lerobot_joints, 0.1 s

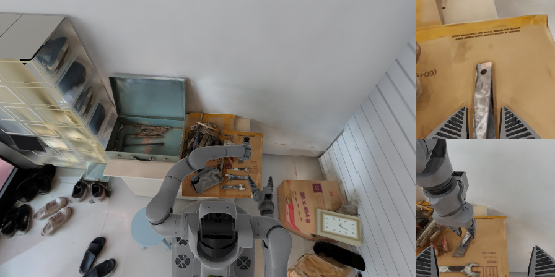R joints -127 5 8 -164 6 -16 7, 346 -259 175, 94 0 -34, 0 -100 -1, 119. L joints -38 -15 120 -55 -152 13 50, 604 -196 26, 50 -10 -86, -21 -98 -1, 40. Camera -188 28 1411, 54 1 -84, 3 -100 0
{"right_j1.pos": -127.3, "right_j2.pos": 4.5, "right_j3.pos": 8.3, "right_j4.pos": -164.1, "right_j5.pos": 5.8, "right_j6.pos": -16.4, "right_j7.pos": 6.6, "right_grip.pos": 99, "left_j1.pos": -38.0, "left_j2.pos": -15.2, "left_j3.pos": 119.9, "left_j4.pos": -55.3, "left_j5.pos": -152.2, "left_j6.pos": 13.3, "left_j7.pos": 50.1, "left_grip.pos": 34}

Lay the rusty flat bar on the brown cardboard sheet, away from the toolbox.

{"right_j1.pos": -127.3, "right_j2.pos": 4.5, "right_j3.pos": 8.3, "right_j4.pos": -164.1, "right_j5.pos": 5.8, "right_j6.pos": -16.4, "right_j7.pos": 6.6, "right_grip.pos": 99, "left_j1.pos": -42.7, "left_j2.pos": -12.3, "left_j3.pos": 117.0, "left_j4.pos": -61.4, "left_j5.pos": -154.6, "left_j6.pos": 12.9, "left_j7.pos": 53.4, "left_grip.pos": 35}
